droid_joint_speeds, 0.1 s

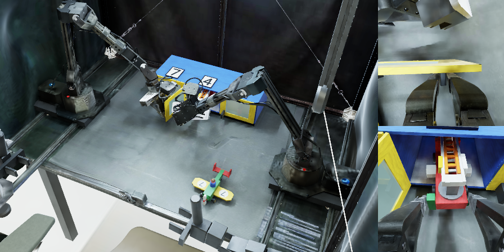R joints 4 36 5 112 -74 -52, 155 -11 63, 89 4 -45, 6 -100 3, 58. L joints 21 4 43 -32 24 60, 86 112 38, -9 -44 -90, -98 21 -1, 8. Camera -963 -468 1076, 67 30 -68, 41 -91 0

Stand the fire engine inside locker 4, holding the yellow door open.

[-0.23, -0.02, 0.04, -0.16, 0.19, -0.05, 0.75, 0.00, 0.00, 0.00, 0.00, 0.00, 0.00, 0.95]
